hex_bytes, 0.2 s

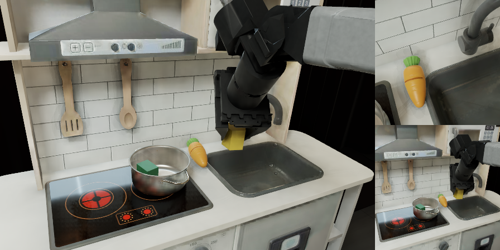R 96 238 494, -4 68 73, 100 0 6, 36. Camera 421, 2 41 91, 100 -5 0

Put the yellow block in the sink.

82790C8708177E37F9E49
